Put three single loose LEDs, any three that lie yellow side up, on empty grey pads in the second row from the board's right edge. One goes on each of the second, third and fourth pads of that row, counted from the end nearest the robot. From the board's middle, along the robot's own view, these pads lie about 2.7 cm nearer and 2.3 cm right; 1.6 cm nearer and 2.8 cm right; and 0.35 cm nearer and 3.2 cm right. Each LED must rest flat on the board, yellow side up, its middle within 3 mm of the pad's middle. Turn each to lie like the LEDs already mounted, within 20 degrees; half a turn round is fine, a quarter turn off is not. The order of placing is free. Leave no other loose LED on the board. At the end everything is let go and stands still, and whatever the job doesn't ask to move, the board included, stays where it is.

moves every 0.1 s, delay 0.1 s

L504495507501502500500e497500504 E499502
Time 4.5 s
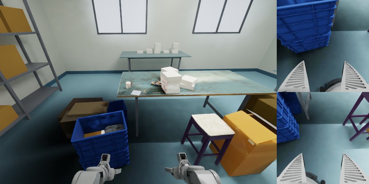C530 R564709352499587550600501501119e555604234 L454710350502587549600498499119e439604235 E500530

L516480527504508499500e490499515
L534460551508516499500e481497531
L545443566511523500500e472493545
L550433566512529502500e464486555
L548431554510533505500e459477561
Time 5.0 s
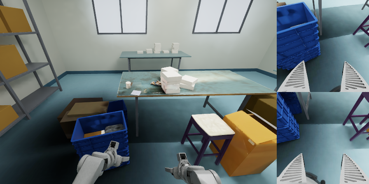C530 R564709352499587550600501501119e555604234 L475690372521580556594500466119e429600250 E500530

L537438536507534509500e457467563
L518450518504533512500e455457561
L492466502500530515500e456448554
L465479490495525518500e458442546
L442486483492519520500e462440537
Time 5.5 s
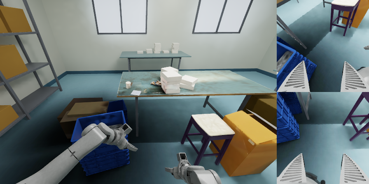C530 R564709352499587550600501501119e555604234 L484671374534586538557514419119e409580276 E500530

L426488481491513519500e466441525
L422488479490507516500e471446515
L427489479491503514500e477454507
L442489483493501510500e483465503
L465491490496499506500e490478501
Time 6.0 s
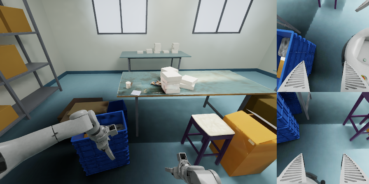C530 R564709352499587550600501501119e555604234 L451668360514598518541511409119e396558285 E500530

L485495497e496491500
L496498500
hold
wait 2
L502499501500501499500e500499501
L509499501499503499500e502497505
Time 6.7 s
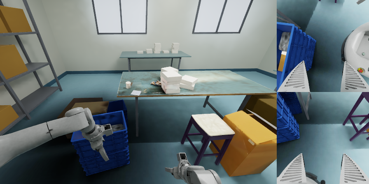C530 R564709352499587550600501501119e555604234 L448667359511598517541511409119e395553286 E500530

L518499501499505498500e504496510
L526496504500507497500e506493514
L531495506500510497500e508490517
L535492507500512497500e511487522
L537489506500513497500e512483524
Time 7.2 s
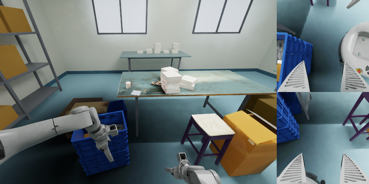C530 R564709352499587550600501501119e555604234 L459667358516598512529507405119e397550291 E500530

L535487507500513498500e514479525
L531486508500514499500e515476526
L525484508501514500500e515471524
L518484506500514500500e515467523
L510482509501513501500e515464521
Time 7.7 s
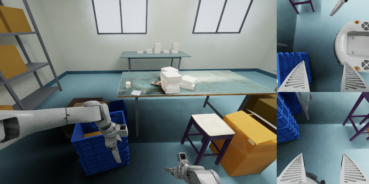C530 R564709352499587550600501501119e555604234 L474664355520598502502502400119e405537304 E500530

L501480512501512503500e515461518
L492480513501510504500e515459515
L484479514501509505500e514458511
L477476518502507505500e512458507
L472475517502505505500e511459503
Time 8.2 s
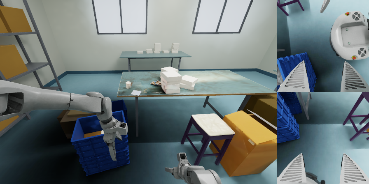C530 R564709352499587550600501501119e555604234 L466658356511599497485499401119e412519310 E500530

L468475519502503505500e510461501
L468474521503502505500e509464499
L469474520503501504500e507467497
L471476517503500503500e506472496
L476479516503500503500e504477496
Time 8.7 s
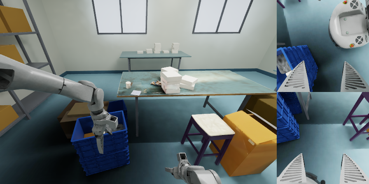C530 R564709352499587550600501501119e555604234 L448648361502600498482498402119e416504310 E500530

L483483514503500502500e504484497
L490490508e502490498
L497495505e501496499
L500498503
hold
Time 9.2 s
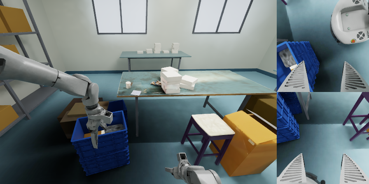C530 R564709352499587550600501501119e555604234 L443644364500600500482500402119e417498309 E500530

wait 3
B505499500
B509497499
B514496499
B518494499
B520493499
B521493499
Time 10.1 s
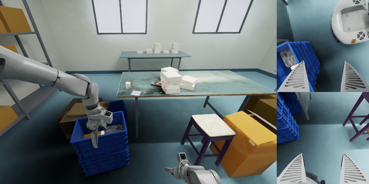C530 R561714353499587550600501501119e552609235 L441649366501600500482500402119e414503311 E500530

B522493498
B522493498
B522492498
B522492499
B522492499
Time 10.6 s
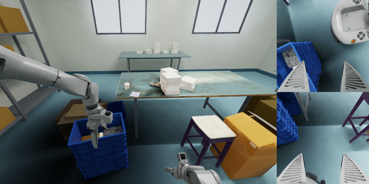C531 R563716353498587550600501503119e555611235 L443651364501600500483500401119e417505308 E500530

B522492498
B521493498
B521493498
B521493499
B521492499
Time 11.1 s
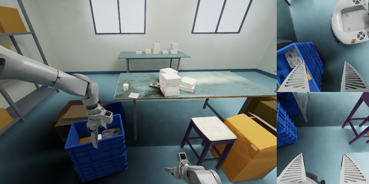C530 R563715351499587550600501501119e553610233 L442650364501600500482500402119e415504310 E500530

B522492499
B522492498
B522492498
B522493498
B522493498
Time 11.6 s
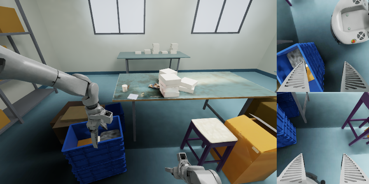C530 R561716352499587550600501502119e552611234 L441651365501600500482500402119e414505309 E500530

B522493499
B522492499
B521492498
B521492498
B521492499
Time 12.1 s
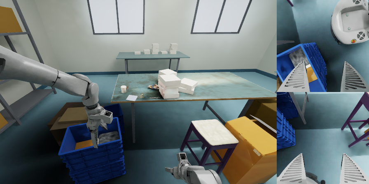C530 R564714353499587550600501501119e554609235 L443649366501600500482500402119e416503311 E500530

B522493499
B522493499
B522493498
B522493498
B522492498
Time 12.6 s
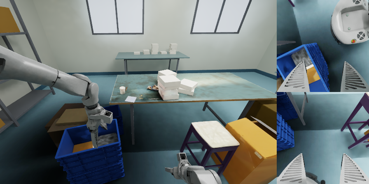C530 R562712352499587550600501501119e553607233 L441646364501600500482500402119e415500309 E500530

B521492499
B521492499
B521492498
B522493498
B522493498
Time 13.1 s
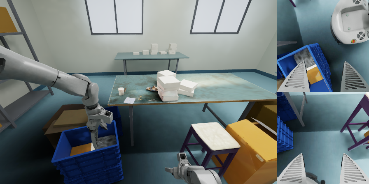C530 R565720349499587550600501501119e555615231 L445654362501600500482500402119e418508307 E500530

B522493499
B522493499
B522492498
B522492498
B522492498
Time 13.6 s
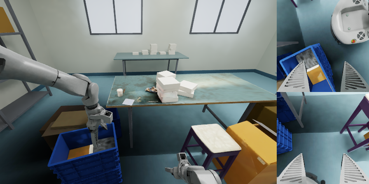C530 R563714352499587550600501501119e553609234 L443649365501600500481500402119e416503310 E500530

B521492499
B521493499
B521493499
B521493498
B522493498
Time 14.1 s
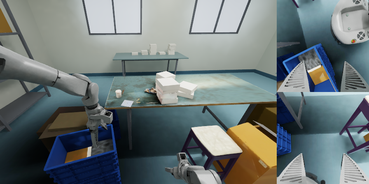C530 R562716354499587550600501501119e552611236 L442651367501600500482500402119e415505312 E500530

B522492498
B522492499
B522492499
B522492498
B522493498
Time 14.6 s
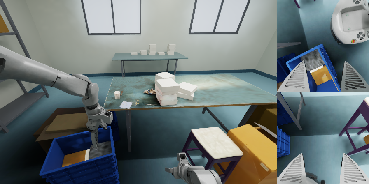C530 R563717355499587550600501501119e553612237 L442652368501600500482500402119e415506313 E500530

B522493498
B522493499
B521492499
B521492499
B521492498
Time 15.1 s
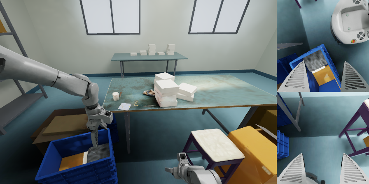C530 R562715351499587550600501501119e553609233 L442649364501600500482500402119e415503309 E500530

B521493498
B522493498
B522493498
B522493498
B522492499
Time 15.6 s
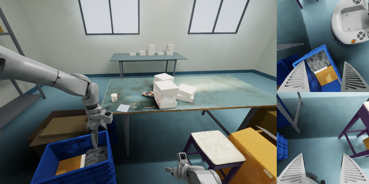C530 R564714349498587550600501503119e556609231 L443649361501600500483500401119e417503305 E500530

B522492499
B522492499
B522492498
B522493498
B522493498
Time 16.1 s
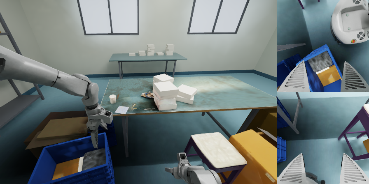C531 R561714351499587550600501500119e550609233 L440649365501600500481500402119e413503310 E500530

B521493499
B521493499
B521492498
B521492498
B522492498
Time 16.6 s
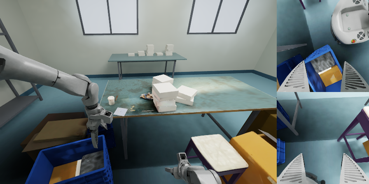C531 R563716350499587550600501501119e553611232 L442651363501600500482500402119e415505308 E500530

B522492499
B522493499
B522493499
B522493498
B522493498
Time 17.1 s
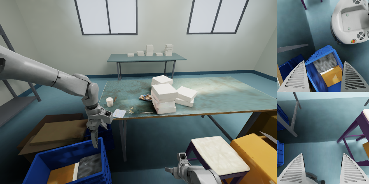C531 R562714351499587550600501501119e552609233 L442649364501600500482500402119e415503309 E500530

B522492498
B522492498
B522492499
B521493499
B521493499
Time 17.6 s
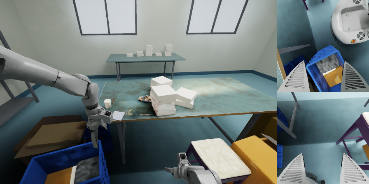C530 R562713353499587550600501501119e553608235 L442647366501600500482500402119e415501311 E500530

B521493498
B522493498
B522492498
B522492499
B522492499
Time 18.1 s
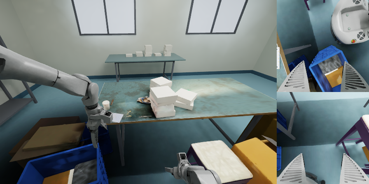C530 R564715355499587550600501501119e554610237 L444650368501600500482500402119e417504313 E500530

B522493499
B522493498
B522493498
B522493498
B521492499
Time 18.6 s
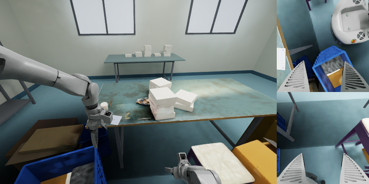C531 R562716352499587550600501500119e552611234 L442651365501600500481500402119e415505310 E500530

B521492498
B521492498
B521493498
B522493499
B522493499
